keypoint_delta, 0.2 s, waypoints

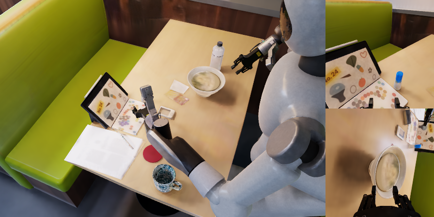R 363 816 955, -72 67 -16, -69 -72 10, 35. L -101 879 761, -40 39 83, 90 -2 44, 47. Camera 987, 0 76 65, 100 0 0

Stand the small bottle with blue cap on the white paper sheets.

R500500500503503499497497500 L506516540519492505522491522
